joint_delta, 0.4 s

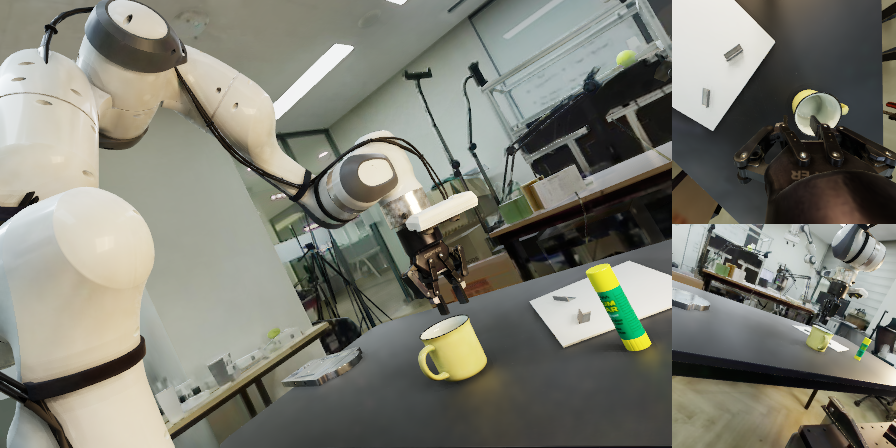R joints 26 26 -27 -118 19 139 -81, 583 -3 112, -3 0 -100, -93 36 2, 44. Camera -86 -463 286, 72 69 7, 64 -63 -44

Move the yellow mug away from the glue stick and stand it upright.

R475536533493527557467496
